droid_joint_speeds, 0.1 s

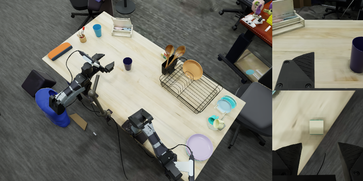R joints -103 92 64 -45 -19 -45, -24 -599 78, 25 -33 -91, -82 -57 -2, 65. L joints 0 1 1 -4 -1 0, 264 248 168, 100 1 -7, 1 -100 0, 93. Camera -293 -510 1416, 35 30 -89, 65 -76 0

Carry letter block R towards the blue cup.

[0.08, 0.15, -0.10, 0.22, 0.02, 0.08, 0.31, 0.00, 0.00, 0.00, 0.00, 0.00, 0.00, 0.00]
